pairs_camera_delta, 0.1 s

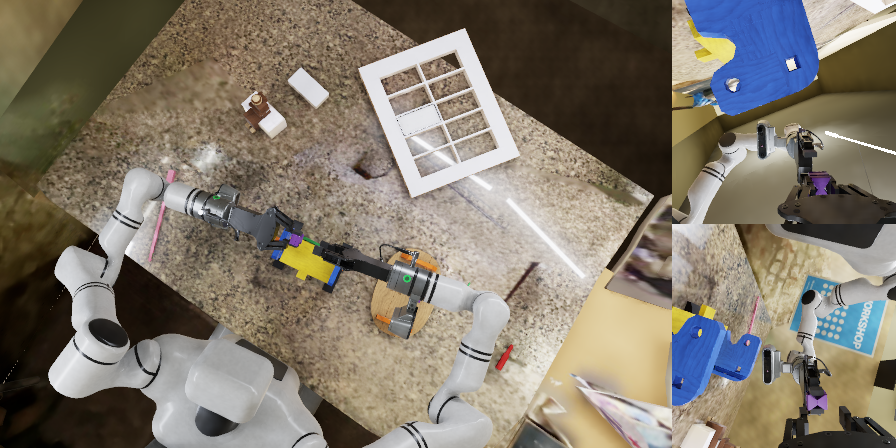R -25 49 901, -93 -33 18, -24 15 -96, 39. L -81 28 911, 93 33 -17, 29 -93 -22, 19. Camera 1163, 1 -11 -99

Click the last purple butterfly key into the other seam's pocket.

R: position x=-3 y=+0 z=-1 rotation rx=+0.0 ry=-0.1 rz=+0.0 grip=+1 | L: position x=+0 y=+0 z=-1 rotation rx=+0.2 ry=+0.1 rz=+0.1 grip=-19
